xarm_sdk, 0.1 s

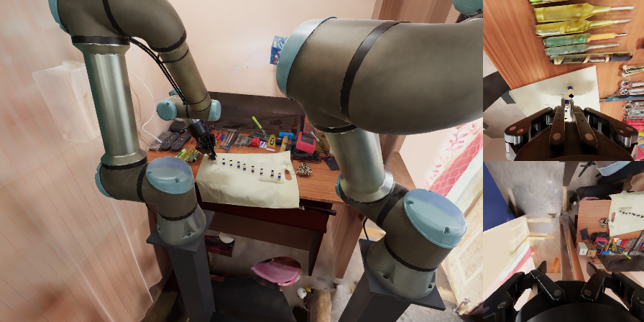R 374 -376 432, 46 0 -89, 2 100 1, 88. L 384 341 38, -6 -45 -89, 99 -14 0, 12. Camera -434 2 600, 80 20 -56, 24 -97 -1
right.set_servo_cartesian([373.8, -376.0, 431.8, 179.2, 27.4, 178.5])
right.set_gripper_position(850)
left.set_servo_cartesian([384.2, 340.8, 38.3, 179.8, 26.9, 81.7])
left.set_gripper_position(113)

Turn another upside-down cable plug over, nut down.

left.set_servo_cartesian([374.4, 338.4, 40.0, 180.0, 15.7, 81.9])
left.set_gripper_position(0)
